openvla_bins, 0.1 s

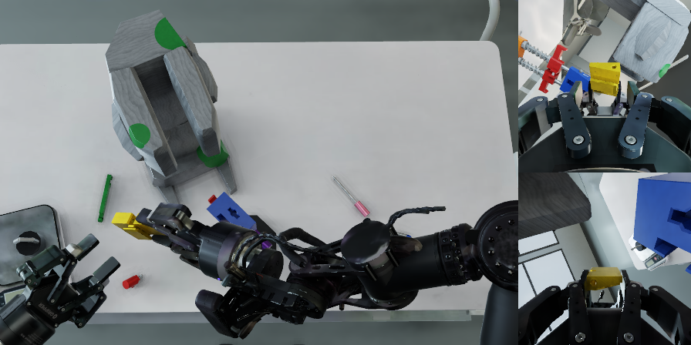R -151 77 823, -82 -20 54, 31 63 71, 45. L -224 115 821, 69 -66 29, -32 -64 -70, 56. Camera 1183, 0 -28 -96

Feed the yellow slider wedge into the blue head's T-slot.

128 128 128 128 128 128 0 128 129 129 127 128 129 166
